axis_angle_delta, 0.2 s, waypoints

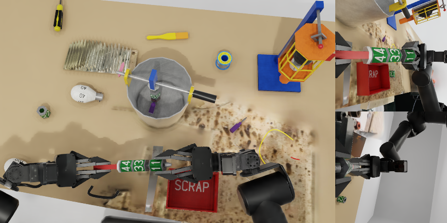R 273 29 196, -15 99 0, 97 15 18, 28. L 261 175 137, 21 -91 -36, -97 -16 -18, 12. Camera 159 1 1087, 27 3 -96, 10 -99 0

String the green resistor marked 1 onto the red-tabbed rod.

right position: -0.1 1.1 -0.4; rotation: 0.97 -0.06 0.22 0.1; gripper: 0.0
left position: 0.0 0.0 0.0; rotation: 0.85 0.29 -0.45 0.1; gripper: 0.0
